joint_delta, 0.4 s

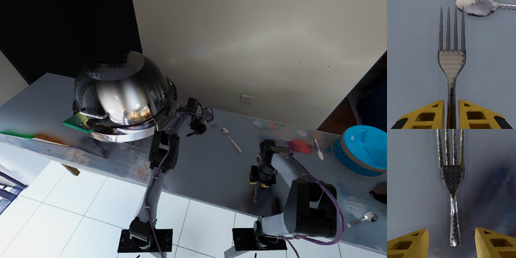R joints -8 82 49 -57 1 9, 217 -261 55, -1 -1 -100, -28 -96 1, 36. L joints -19 145 129 -47 24 36, 537 -21 52, 26 -51 -82, -87 -49 3, 8. Camera -115 68 850, 63 -3 -77, -2 -100 3

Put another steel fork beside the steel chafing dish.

R481521505723373329505 L496203046711368304492
